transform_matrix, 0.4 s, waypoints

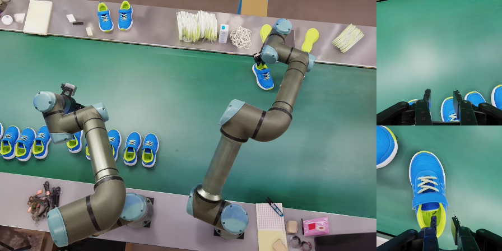R 799 -301 79, -5 13 -99, -37 92 14, 24. L 399 509 229, 33 -9 -94, -26 -97 0, 35. Camera -132 -39 1714, 32 4 -95, 12 -99 0
right matrix: -0.928 -0.370 -0.048 0.799 -0.373 0.919 0.127 -0.301 -0.003 0.136 -0.991 0.079; gripper: 0.024
left matrix: 0.910 -0.257 0.326 0.399 -0.242 -0.966 -0.088 0.509 0.337 0.001 -0.941 0.229; gripper: 0.035

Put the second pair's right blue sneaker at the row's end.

right matrix: -0.932 -0.361 -0.047 0.797 -0.364 0.923 0.129 -0.295 -0.003 0.137 -0.991 0.028
left matrix: 0.910 -0.257 0.326 0.399 -0.241 -0.967 -0.087 0.509 0.337 0.001 -0.941 0.229; gripper: 0.036
